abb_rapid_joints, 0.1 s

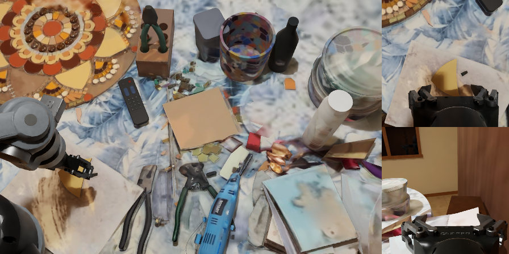R joints -82 79 30 114 9 -24 -7, 540 -212 157, 95 16 -26, 16 -99 -2, 102. L joints 158 -37 -81 -134 -126 35 -54, 120 418 53, 5 3 -100, 52 -85 0, 84. Camera 113 17 993, 28 29 -92, 72 -69 0
T_ROB_R: MoveAbsJ [-81.8,79.2,30.2,114.1,9.1,-24.1,-7.0], vmax, fine, tool0;
T_ROB_R: g_MoveTo 101.8;
T_ROB_L: MoveAbsJ [158.3,-37.2,-81.4,-134.1,-126.0,34.8,-54.2], vmax, fine, tool0;
T_ROB_L: g_MoveTo 83.7;

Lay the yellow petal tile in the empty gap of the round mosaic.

T_ROB_L: MoveAbsJ [157.7,-36.3,-80.6,-132.7,-127.9,33.7,-54.7], vmax, fine, tool0;
T_ROB_L: g_MoveTo 82.4;
